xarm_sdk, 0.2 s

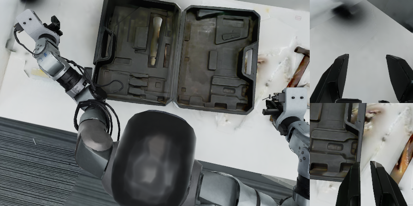R 249 -275 144, 57 17 -80, 26 -97 -2, 11. L 323 443 94, 70 47 -54, 65 -72 22, 47. Camera 95 22 797, 10 3 -99, 27 -96 -1
right.set_servo_cartesian([249.3, -275.0, 143.6, -178.3, -36.8, 13.9])
right.set_gripper_position(115)
left.set_servo_cartesian([322.6, 443.0, 94.5, 158.0, -54.5, 60.3])
left.set_gripper_position(492)

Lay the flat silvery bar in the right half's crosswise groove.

right.set_servo_cartesian([245.6, -298.4, 149.1, -179.7, -34.2, 12.4])
right.set_gripper_position(106)
left.set_servo_cartesian([317.7, 448.0, 88.3, 158.2, -51.8, 67.4])
left.set_gripper_position(482)
